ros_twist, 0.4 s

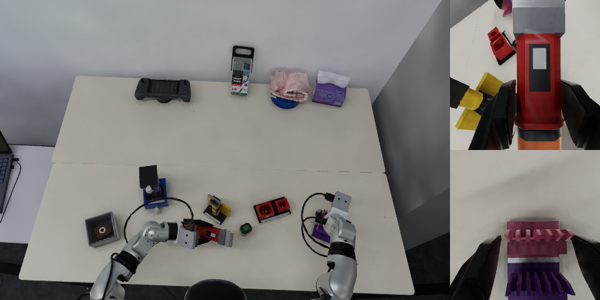R 363 -342 43, 46 -18 -87, -37 -93 0, 64. L 282 41 93, 12 -89 -44, -89 9 -45, 36. Camera 26 -6 1099, 47 1 -88, 4 -100 1

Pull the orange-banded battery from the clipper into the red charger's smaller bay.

right_twist: {linear: {x: -0.031, y: 0.013, z: 0.063}, angular: {x: -0.01, y: -0.02, z: 0.01}}
right_gripper: {position: 0.065}
left_twist: {linear: {x: 0.033, y: 0.050, z: 0.090}, angular: {x: -0.50, y: 0.61, z: 0.13}}
left_gripper: {position: 0.000}
